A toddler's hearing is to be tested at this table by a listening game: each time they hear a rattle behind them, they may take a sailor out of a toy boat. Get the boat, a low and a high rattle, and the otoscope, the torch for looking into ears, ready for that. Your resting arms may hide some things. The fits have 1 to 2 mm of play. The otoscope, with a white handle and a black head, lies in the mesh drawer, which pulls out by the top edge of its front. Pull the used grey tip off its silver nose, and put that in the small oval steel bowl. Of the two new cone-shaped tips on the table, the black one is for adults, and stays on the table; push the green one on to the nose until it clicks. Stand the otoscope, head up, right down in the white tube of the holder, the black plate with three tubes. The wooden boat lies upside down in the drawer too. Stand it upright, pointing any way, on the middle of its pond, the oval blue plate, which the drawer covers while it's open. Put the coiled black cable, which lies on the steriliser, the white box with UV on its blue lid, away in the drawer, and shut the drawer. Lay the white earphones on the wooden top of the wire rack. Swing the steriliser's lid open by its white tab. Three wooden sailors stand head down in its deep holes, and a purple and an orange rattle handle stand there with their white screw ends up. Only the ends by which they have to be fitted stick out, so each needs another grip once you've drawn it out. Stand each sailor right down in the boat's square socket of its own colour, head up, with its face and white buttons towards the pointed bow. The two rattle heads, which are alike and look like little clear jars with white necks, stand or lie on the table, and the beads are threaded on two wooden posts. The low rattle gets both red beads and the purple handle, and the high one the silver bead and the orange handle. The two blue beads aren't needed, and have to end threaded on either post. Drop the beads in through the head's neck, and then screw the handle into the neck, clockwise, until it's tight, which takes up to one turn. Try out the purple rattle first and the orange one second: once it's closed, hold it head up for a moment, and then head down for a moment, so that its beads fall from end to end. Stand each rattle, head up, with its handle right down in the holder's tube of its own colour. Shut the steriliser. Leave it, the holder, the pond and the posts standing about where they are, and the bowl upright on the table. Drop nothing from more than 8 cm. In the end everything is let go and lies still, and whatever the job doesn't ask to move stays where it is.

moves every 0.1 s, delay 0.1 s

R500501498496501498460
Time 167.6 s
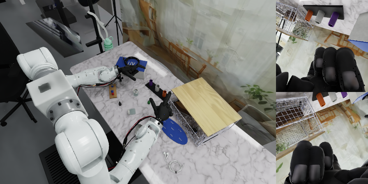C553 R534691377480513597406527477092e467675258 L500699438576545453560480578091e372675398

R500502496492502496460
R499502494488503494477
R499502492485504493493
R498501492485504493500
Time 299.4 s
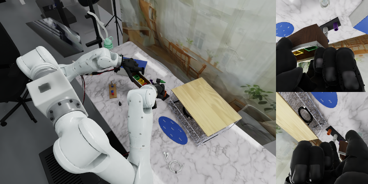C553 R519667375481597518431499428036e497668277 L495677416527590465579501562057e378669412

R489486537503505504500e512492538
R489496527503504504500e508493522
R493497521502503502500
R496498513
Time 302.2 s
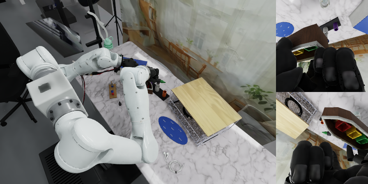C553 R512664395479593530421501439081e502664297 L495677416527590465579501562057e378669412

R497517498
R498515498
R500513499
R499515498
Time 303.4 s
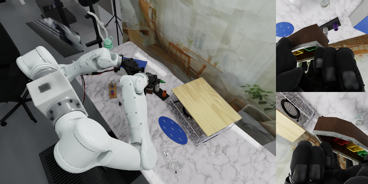C553 R512676395480594529421502438081e501666291 L495677416527590465579501562057e378669412

R500502499
R500502499
R500502499
R500502499
hold
R500501500500500499460
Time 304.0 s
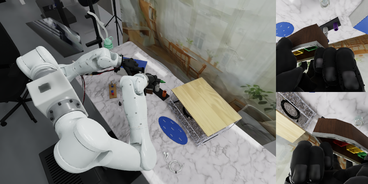C553 R512676395480594529421502438081e501667291 L495677416527590465579501562057e378669412

R500500500500500499460
R500500500500500500460
R500501499499500500460
R500501499499500500460
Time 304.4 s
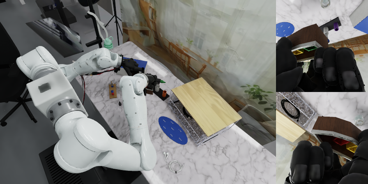C553 R512676395481594529421503438056e501667291 L495677416526590465579501561056e378669412

R500500499500500500460
R500500500
R501501500
R500501500
R500500500
R501500499 L500500501500500500531
L500500501500500500531
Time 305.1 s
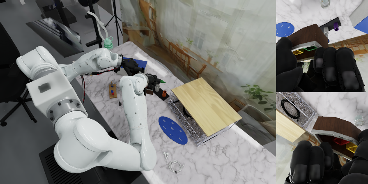C553 R512676395481594529421503438056e501667291 L495677416526590465579501561057e378669412

L500500501500500500523
R499498502 L500501498
R499499502 L500501498
L500501498
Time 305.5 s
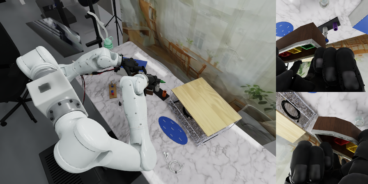C553 R512677395481594529421502438056e501667291 L495677417527590465579500562082e378669412

hold
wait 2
L500488500
L499475500
R509508490500502500490 L498474508503503500500
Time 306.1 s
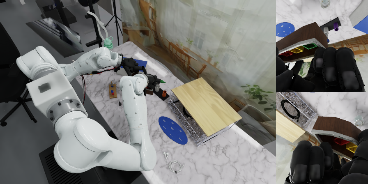C553 R512676395481594529421503438056e501667289 L495673416526590465579502561082e379668413

R516517481 L496482516505505500500
R512514484 L497492514504503501500
R512514484499502501490 L496504516504504501500
R516516481500503501490 L494512520506507501500
